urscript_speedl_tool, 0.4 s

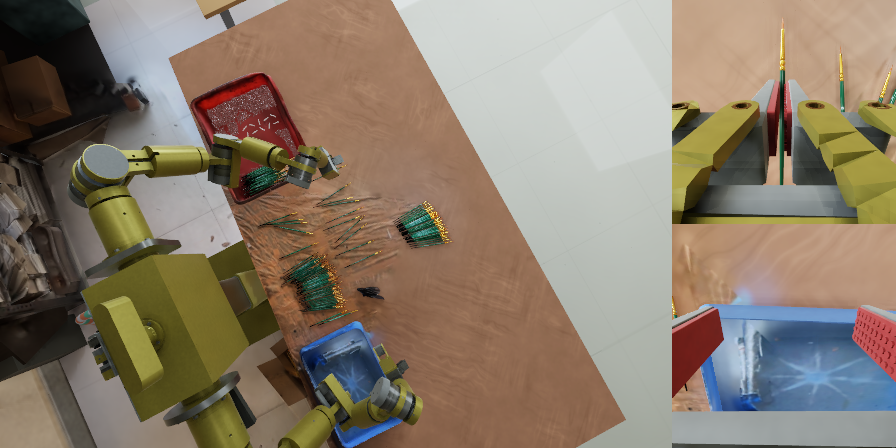R 164 1160 -364, -3 100 0, 48 2 -88, 83. L -6 1219 296, 19 98 10, 44 1 -90, 4. Camera 1287, 0 100 8, 100 0 0

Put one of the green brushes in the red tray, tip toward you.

speedl(in_tool([0.000, 0.000, 0.000, 0.00, 0.00, 0.00]), a=5) # right
rq_move(0) # right
speedl(in_tool([0.011, 0.000, -0.053, 0.00, 0.00, 0.00]), a=5) # left
rq_move(255) # left
